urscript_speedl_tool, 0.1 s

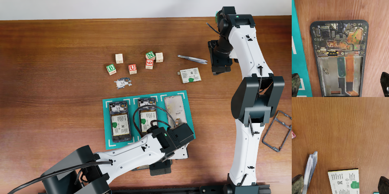R 279 826 450, 0 100 0, 4 0 -100, 82. L 51 857 103, 1 100 0, 15 0 -99, 88. Camera 907, 1 94 35, 100 -1 0

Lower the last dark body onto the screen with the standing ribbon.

speedl(in_tool([0.000, 0.000, 0.000, 0.00, 0.00, 0.00]), a=5) # right
rq_move(30) # right
speedl(in_tool([-0.006, -0.002, 0.032, 0.00, 0.00, 0.00]), a=5) # left
rq_move(11) # left
